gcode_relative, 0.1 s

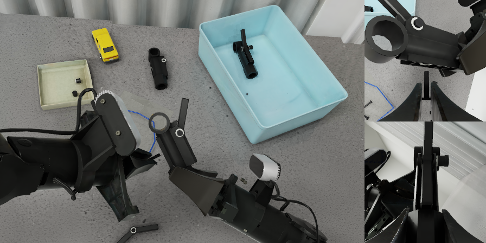R 189 -58 239, 41 88 25, 56 -3 -83, 30. L 202 3 252, 31 -69 -65, -91 -42 1, 7. Camera 0 -3 714, 50 -10 -86, -2 -99 11

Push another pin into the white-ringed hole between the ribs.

T1 G91 G1 X-0.5 Y0.0 Z0.0 A0.0 B0.0 C0.0 S0.0
T2 G91 G1 X0.7 Y-1.7 Z0.7 A0.0 B0.0 C0.0 S0.0
